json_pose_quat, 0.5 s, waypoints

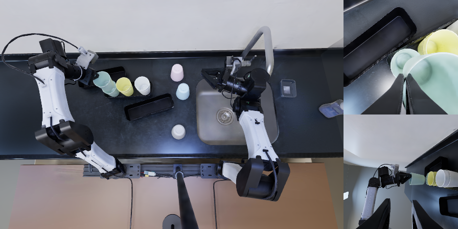R 386 -136 298, 42 90 -6, 9 -11 -99, 25. L 429 334 200, 32 -26 -91, -48 -88 8, 5. Camera 89 -20 875, 23 1 -97, 0 -100 -2
{"right": {"position": [0.386, -0.136, 0.298], "rotation": [0.659, -0.718, 0.113, -0.192], "gripper": 0.025}, "left": {"position": [0.429, 0.334, 0.200], "rotation": [0.089, 0.949, -0.232, 0.192], "gripper": 0.005}}

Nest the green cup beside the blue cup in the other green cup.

{"right": {"gripper": 0.026}, "left": {"position": [0.427, 0.332, 0.196], "rotation": [0.111, 0.944, -0.242, 0.196], "gripper": 0.000}}
